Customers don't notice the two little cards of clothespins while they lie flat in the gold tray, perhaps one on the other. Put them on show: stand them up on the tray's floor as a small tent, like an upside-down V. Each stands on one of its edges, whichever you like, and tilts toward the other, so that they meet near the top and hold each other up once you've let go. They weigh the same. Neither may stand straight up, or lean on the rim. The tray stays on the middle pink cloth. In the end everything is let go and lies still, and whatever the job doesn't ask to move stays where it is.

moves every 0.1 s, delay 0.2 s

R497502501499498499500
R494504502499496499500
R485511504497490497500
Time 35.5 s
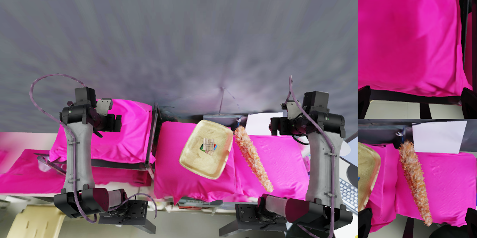C557 R601670346503587548600498498090 L425673354502590544600500495090

R478517506495485495500
R471521509494480494500
R470522512494479492500
R470524513494478492500
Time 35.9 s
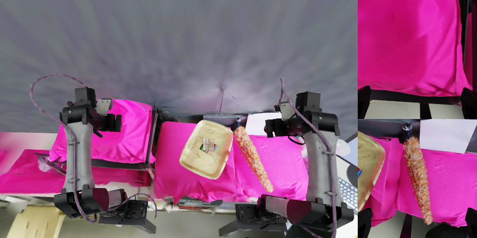C557 R594674346499590544599496511090 L425673354502590544600500495090

R470524513494477491500
R470524512494477491500
R469523512494476491500
R469524512494476491500
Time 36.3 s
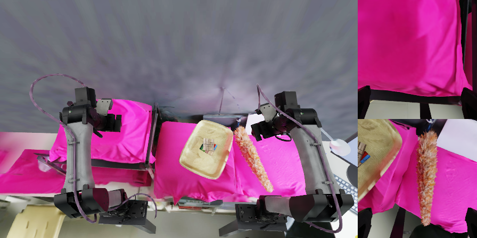C557 R583682349496593536593491534090 L425673354502590544600500495090

R470524512494476492500
R469525511494476492500
R469525511494476492500
R468525510493475492500
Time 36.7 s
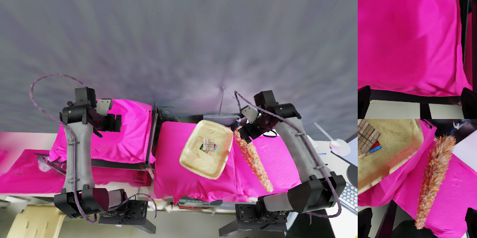C557 R573690352496596527581488557090 L425673354502590544600500495090

R468524511493475492500
R468521512494475492500
R467518513495475493500
R467517512495475493500
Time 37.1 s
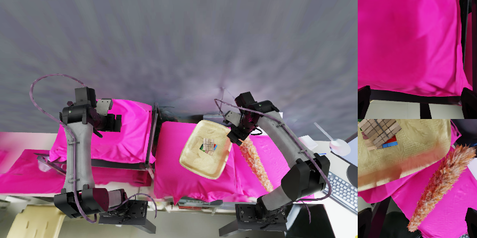C557 R562700354498599516564489576090 L425673354502590544600500495090

R467519511495475493500
R467520510494475493500
R468521509493475492500
R470522509493476492500
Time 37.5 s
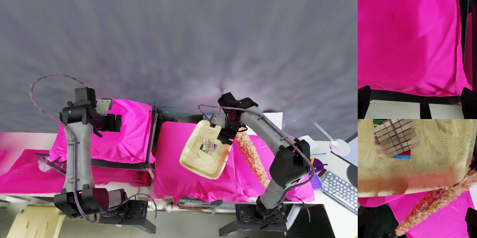C557 R550708359502600509540491591090 L425673354502590544600500495090

R474522506493479492500
R483517501494484493500
R489515499495488494500
R493513498496491494500
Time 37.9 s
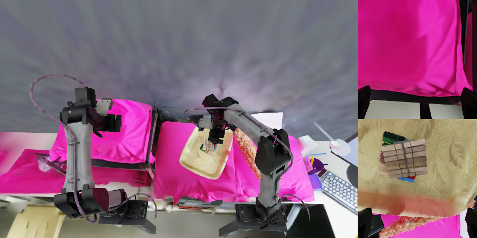C557 R541715362507600505521493597090 L425673354502590544600500495090

R494513498496493495500
R494513498496494495500
R495511498497495496500
R496507499498496497500
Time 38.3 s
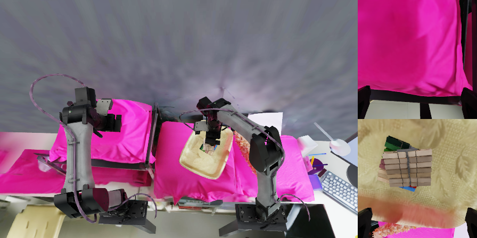C557 R539719362510599503516495599090 L425673354502590544600500495090

R496507499498497497500
R497508499498498497500
R496510499498498497500
R496509499498498497500
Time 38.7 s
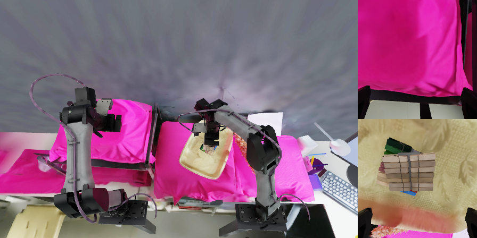C557 R539721362512599503515495599090 L425673354502590544600500495090

R497506499499498498500
R498504498
R499502498
R499502497
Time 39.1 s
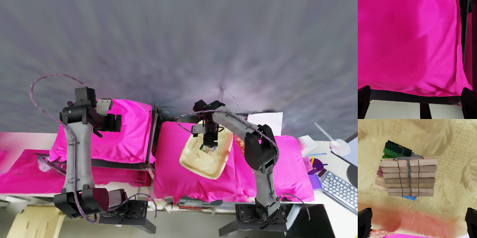C557 R538723362513599503514495599090 L425673354502590544600500495090

R500502496498499498500
R500502496498499498500
R500502496498499498500
R500502496498499498500
R499502496498499498500
R499502496497499499500
R500502496
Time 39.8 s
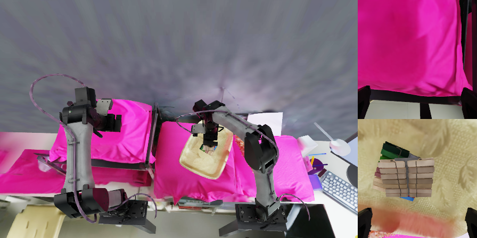C557 R538723362513599504513494599090 L425673354502590544600500495090

R501501497
R501500498
R501500498
R501500498
R501500498
R501500498
R500500498
hold
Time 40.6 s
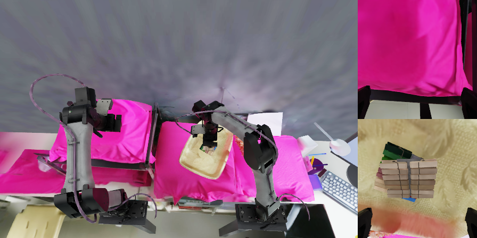C557 R538723362514599503513495599090 L425673354502590544600500495090

hold
hold
hold
R498504498500500499500
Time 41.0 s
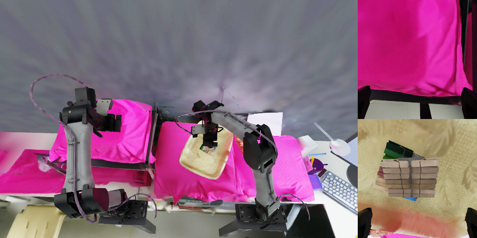C557 R538723361515599502513496599090 L425673354502590544600500495090

R497508497500501499500
R494518494499502497500
R492524492499502496500
R493524492499503496500
R496522495500503496500
R498518499501503496500
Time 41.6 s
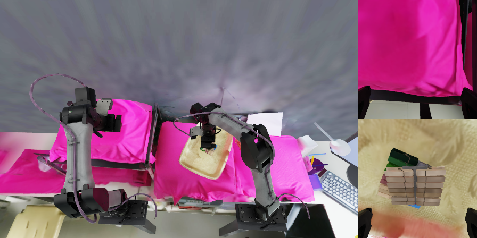C557 R535729359517598499513499599090 L425673354502590544600500495090

R499517500501503496500
R499516499501502496500
R499514499501502497500
R499512500502501497500
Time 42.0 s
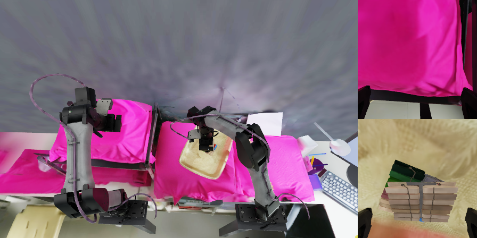C557 R535733359520598498514499599090 L425673354502590544600500495090

R500511500501501497500
R500509500501501497500
R501507499
R499502501
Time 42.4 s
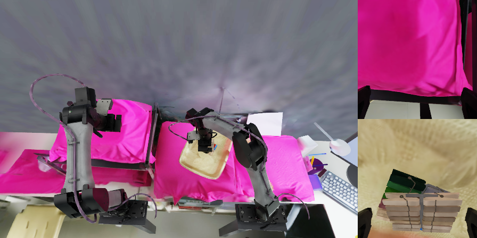C557 R534736359522598498514499599090 L425673354502590544600500495090

R498499503503501500500
R497499503503501500500
R498499503503501500500
R498499503
R498499503
R498499502
R498499502
R498499503
R498499502
R498499502
R498499502
R498499502
R498499502
R499499502
hold
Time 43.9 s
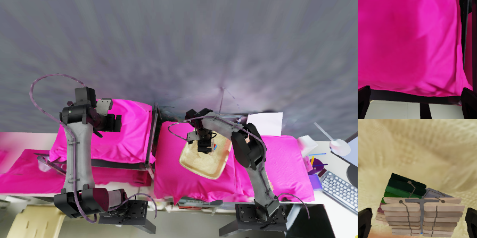C557 R534736359522598499514498599090 L425673354502590544600500495090

hold
hold
hold
R501499500500500500467
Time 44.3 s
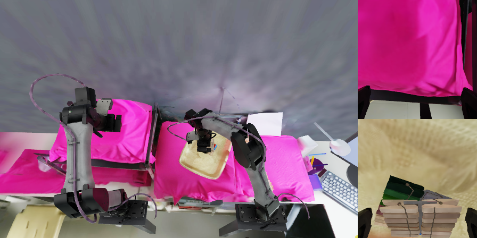C557 R533736360522598500515496599090 L425673354502590544600500495090

R501499500500500500467
R501499500500500500482
R501499500500500500492
R501499499500500500492
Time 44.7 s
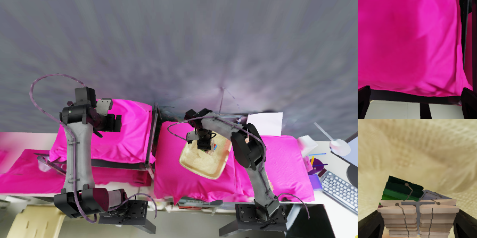C557 R533736360522598500515496599064 L425673354502590544600500495090

R501499499500500500493
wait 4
R501494499 L507502500
R500489500 L513503500499502500500
R501479499501501502490 L527506500499504501500
R502469499501501503490 L536508500499504501500
R502465500502501505490 L534508499499503501500
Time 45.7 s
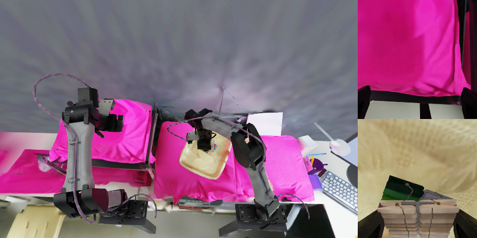C557 R534736359522597500515497599064 L428674354503590543600501492090

R507465500503501508490 L533507499499501501500
R511468497503501510490 L533505500500500501500
R517472495502502511490 L538508500499501501500
R512481497501501509490 L526507501
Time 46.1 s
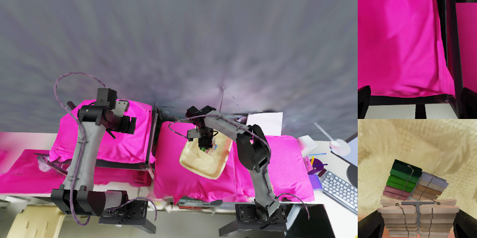C557 R536725359517599503517494598064 L444677354506591541598501482090

R514487497502500511490 L525509502498499501500
R517490496503499514490 L528510502498499502500
R524489493504500517490 L537511501498501502500
R515487500505500515490 L528508502
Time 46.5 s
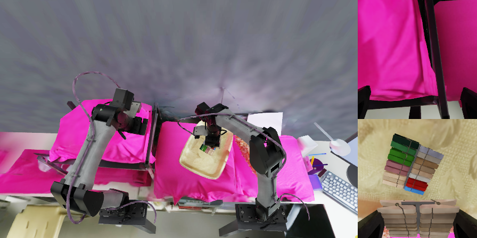C557 R542722356510599503520495598064 L453680354507592539598501479090

R512486502506499516490 L526507503500499501500
R513489501506498517490 L529506503500500501500
R519490496506498518490 L538507503500502501500
R515489499505498515490 L530504503
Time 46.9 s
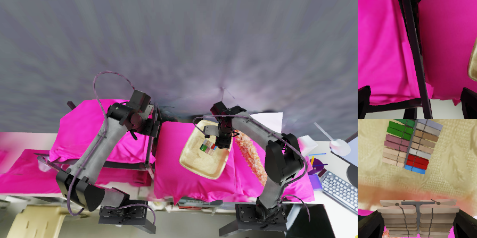C557 R550719354498600507524494597064 L464683353507593536597502475090

R510488501507498516490 L529502505501500500500
R507490502507497517490 L531502506502501500500
R511491498507498519490 L538505506501502501500
R507490502506498515490 L529505504
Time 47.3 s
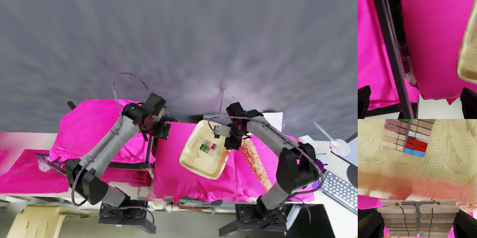C557 R558717352485598510527494596064 L474687353508594533595502470090

R502490503507497516490 L528507505501501500500
R499492503507497517490 L529508504501501500500
R501494500507498519490 L537512505501502500500
R500493503507498515490 L530508504
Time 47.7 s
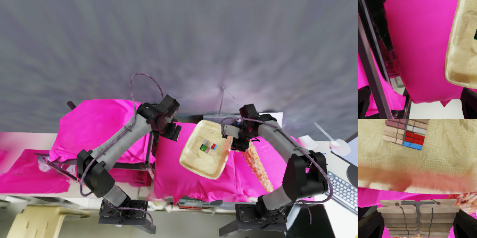C557 R563716351473595514530494595064 L484691354508595531594503466090

R497492505508497516490 L529509505501501500500
R496492505509497517490 L530509505502501500500
R498493503509498519490 L537513505501503500500
R498492504508498515490 L529511503
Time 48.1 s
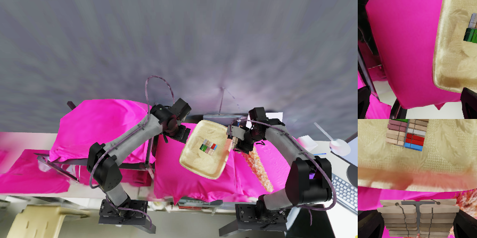C557 R565716350462591518533495594064 L494697354509595529592503462090

R496490506508498515490 L529511504501502500500
R495490506509498515490 L531510504501502500500
R497491504508498516490 L539513504500503500500
R497491504508498513490 L530511502
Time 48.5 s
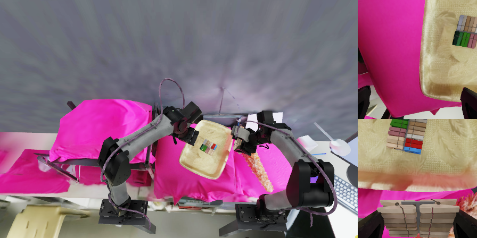C557 R567716350452585522536496593064 L504702354509596528591503458090

R495490505507497511490 L529513502500502500500
R494490504507497509490 L530513502500502500500
R495491504506498509490 L539515502500504500500
R496492504506498507490 L531513501
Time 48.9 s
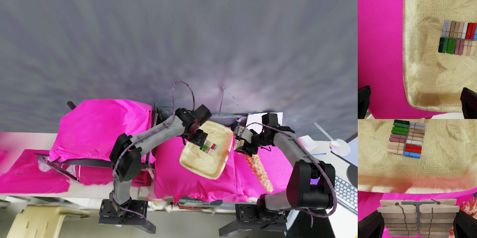C557 R568716350446580525537496593064 L514707355510596526589504454090

R496492504505498506490 L528516500499503501500
R496492504505497505490 L527516501498502501500
R496492504504498505490 L531518502498502501500
R496492503504498504490 L524516498497502501500
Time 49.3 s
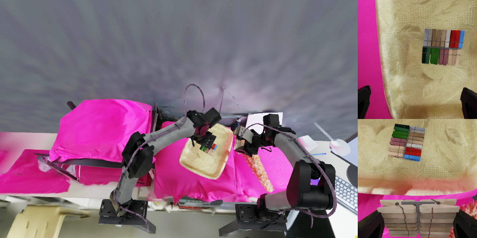C557 R568716350444579526537496593064 L524713356511596525587504450090

R496493503504498504490 L516517497496502502500
R496493503504498504490 L511515498496501502500
R496493503504498504490 L511514500496501502500
R496493503504498504490 L508515498496501503500
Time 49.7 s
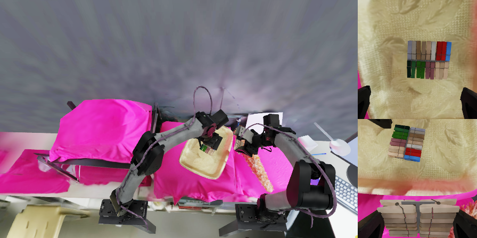C557 R568716350444579526537496593064 L531718357511596524585503448090

R496493503504498504490 L506514497496501503500
R497494503503499504490 L504511496496501503500
R498496502502499503490 L503510496496501502500
R499498501 L502510496497501502500
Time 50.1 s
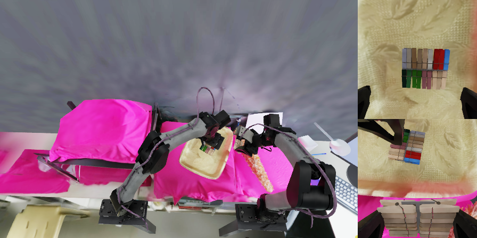C557 R567714351442577527536495593064 L534722358509597523585504448090

L501511496496501502500
L501512497496501503500
L501510497497501502500
L500507497497500502500
